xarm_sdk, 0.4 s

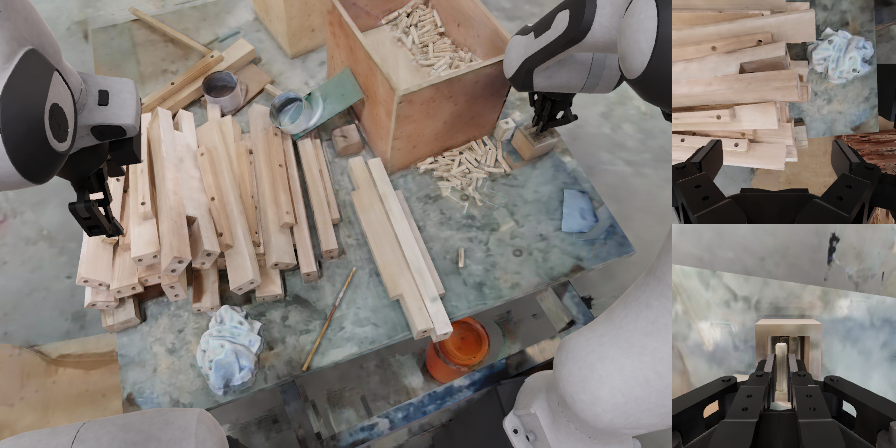R 539 -461 72, 1 -6 -100, -97 -25 0, 8. L 337 299 315, 2 0 -100, -100 1 -2, 85. Camera -67 72 882, 48 -8 -87, -18 -98 -1
right.set_servo_cartesian([538.6, -460.9, 72.1, 179.9, -3.7, -75.3])
right.set_gripper_position(83)
left.set_servo_cartesian([336.9, 299.3, 314.9, -178.6, 0.3, -90.3])
left.set_gripper_position(849)

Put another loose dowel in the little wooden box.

right.set_servo_cartesian([539.0, -460.6, 71.8, 180.0, -3.9, -75.2])
right.set_gripper_position(192)
